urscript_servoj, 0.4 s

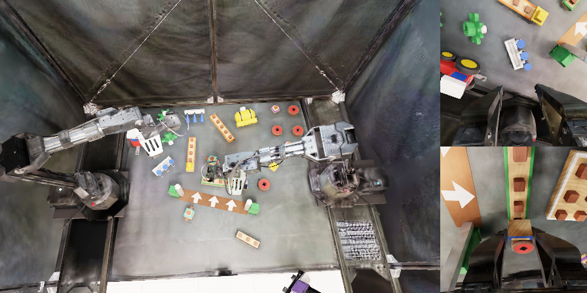R joints -2 23 6 1 77 10, 12 -95 47, -3 -28 -96, 98 -18 2, 31. L joints 24 -17 24 0 82 -3, 111 234 195, 0 0 -100, -90 -44 0, 47. Camera -276 10 1033, 42 -2 -91, -5 -100 0
servoj([-0.0335, 0.4018, 0.1033, 0.0104, 1.3417, 0.1675]) # right
rq_move(135) # right
servoj([0.4245, -0.2975, 0.4258, 0.0051, 1.4270, -0.0537]) # left
rq_move(72) # left

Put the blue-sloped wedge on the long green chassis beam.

servoj([-0.0345, 0.4096, 0.1025, 0.0093, 1.3326, 0.1424]) # right
rq_move(255) # right
rq_move(67) # left
